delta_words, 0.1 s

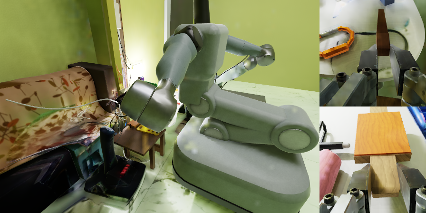R 223 523 1292, -74 48 46, 51 -4 86, 26. L 17 519 836, 28 62 73, 93 1 -37, 13. Camera 567, 0 46 89, 100 1 0

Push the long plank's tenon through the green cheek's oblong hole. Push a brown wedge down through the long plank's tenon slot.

R left 22 up 26 near 13 tipaway 7 ccw 6 tipleft 2 close 26 L left 24 up 47 near 2 tipnear 2 cw 7 tipleft 8 close 13
